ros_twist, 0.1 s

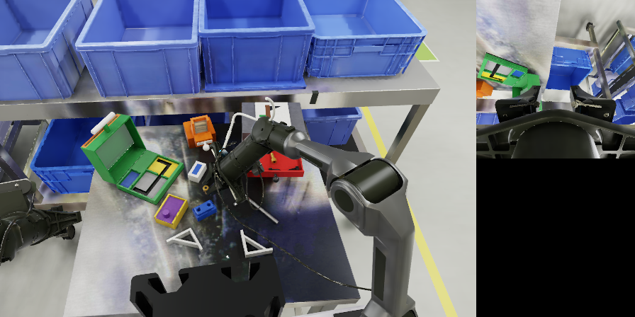R 358 -4 90, 1 63 -77, 92 29 25, 13. L 268 332 162, 64 8 -76, -12 99 1, 43. Camera -116 -6 739, 65 -9 -76, -14 -99 0

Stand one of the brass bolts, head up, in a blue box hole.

right_twist: {linear: {x: -0.037, y: 0.040, z: -0.039}, angular: {x: -0.06, y: 0.48, z: -0.24}}
right_gripper: {position: 0.000}
left_twist: {linear: {x: 0.000, y: 0.000, z: 0.000}, angular: {x: 0.00, y: 0.00, z: 0.00}}
left_gripper: {position: 0.044}
